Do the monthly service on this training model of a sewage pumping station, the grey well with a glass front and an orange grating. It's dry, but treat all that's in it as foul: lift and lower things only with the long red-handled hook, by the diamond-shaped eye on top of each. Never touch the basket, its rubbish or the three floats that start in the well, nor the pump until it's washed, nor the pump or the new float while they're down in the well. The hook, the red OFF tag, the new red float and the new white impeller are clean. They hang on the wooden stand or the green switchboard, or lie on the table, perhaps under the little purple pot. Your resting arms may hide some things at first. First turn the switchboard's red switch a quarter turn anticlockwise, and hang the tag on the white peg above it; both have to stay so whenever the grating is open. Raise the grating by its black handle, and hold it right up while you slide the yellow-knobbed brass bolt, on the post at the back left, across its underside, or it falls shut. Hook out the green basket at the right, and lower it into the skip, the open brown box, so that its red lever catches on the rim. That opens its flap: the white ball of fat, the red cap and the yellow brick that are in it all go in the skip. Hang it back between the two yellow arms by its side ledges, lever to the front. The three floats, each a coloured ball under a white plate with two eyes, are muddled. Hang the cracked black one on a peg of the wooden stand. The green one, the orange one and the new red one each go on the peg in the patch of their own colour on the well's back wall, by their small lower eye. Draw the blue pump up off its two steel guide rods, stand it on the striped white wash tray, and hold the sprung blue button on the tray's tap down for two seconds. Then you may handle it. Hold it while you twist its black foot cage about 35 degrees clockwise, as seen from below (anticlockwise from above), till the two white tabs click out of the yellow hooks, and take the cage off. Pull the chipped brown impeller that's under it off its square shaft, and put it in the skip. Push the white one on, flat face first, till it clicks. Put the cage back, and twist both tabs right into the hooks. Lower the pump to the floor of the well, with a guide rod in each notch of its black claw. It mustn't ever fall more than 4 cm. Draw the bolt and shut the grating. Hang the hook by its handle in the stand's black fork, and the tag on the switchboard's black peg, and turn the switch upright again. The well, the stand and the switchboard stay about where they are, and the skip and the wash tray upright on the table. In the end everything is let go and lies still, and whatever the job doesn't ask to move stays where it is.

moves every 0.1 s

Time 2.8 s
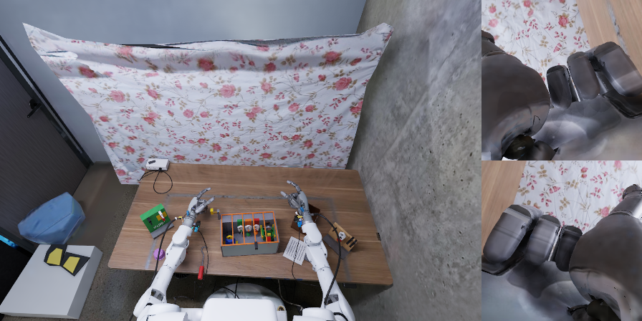C549 R552771438413490548457469415094e584765294 L455786437595494531475545586093e407767299

R496493487501498498500 L496501496499497496500
R492487474502497496500 L493501492498493493500
R492484467503496494500 L492503488497491491500
R494491476501497496500 L496502491498495494500
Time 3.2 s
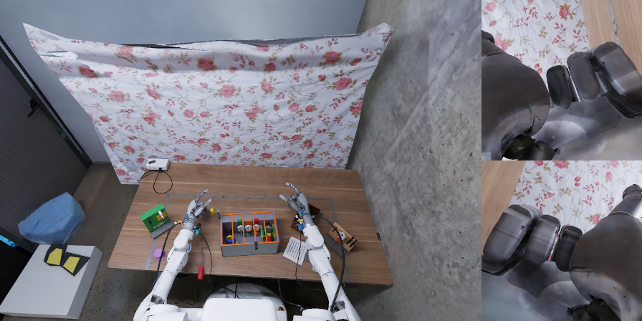C549 R549766430411493544459474413094e589763286 L452787435591488539471550582093e407770294

R496495475501498497500 L496500490498495494500
R495497468501498497500 L493497488499493492500
R495498462501497497500 L494498485499492491500
R496499472501498498500 L497501489499494493500
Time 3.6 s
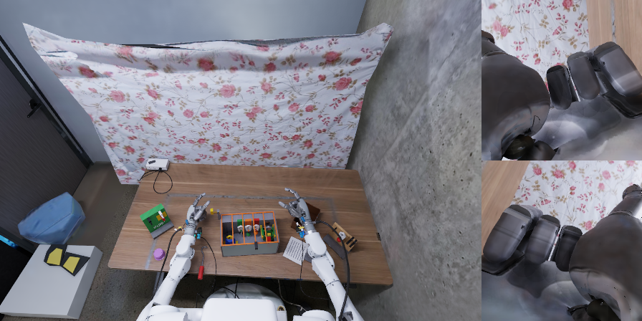C549 R547764420409495541461476411094e593762278 L450786431586481547469554578093e409771288

R497500472501499498500 L496498488499494493500
R496500467501498498500 L494496486499493492500
R496501461500497498500 L494496483499492491500
R498503472 L497498487499495493500
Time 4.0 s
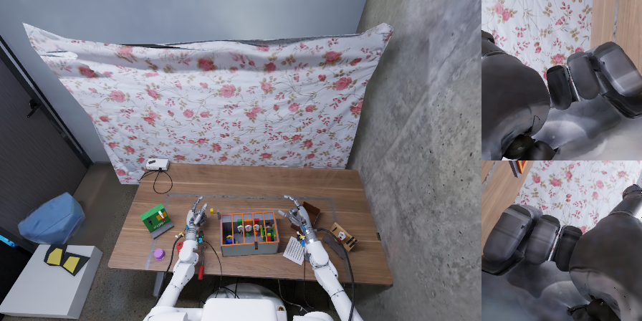C549 R545764407408497539463478410094e597758267 L447785426578472556468559574093e411774280

R498503472500499498500 L497497487500494493500
R497502467501499498500 L493496485500492492500
R495503461501498498500 L494496482500492491500
R497505472 L496498487499494493500
